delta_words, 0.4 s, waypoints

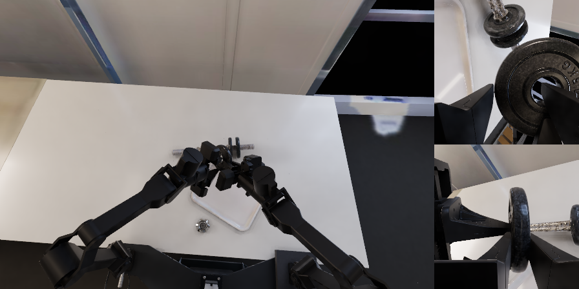R 46 698 259, -59 38 71, 78 51 37, 11. L 14 726 264, 64 60 48, 24 -75 61, 45. Camera 914, 1 90 43, 100 -1 0

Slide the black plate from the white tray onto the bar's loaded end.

R left 1 up 2 away 1 tipaway 0 close 11 L left 26 up 23 near 20 tipaway 0 open 40
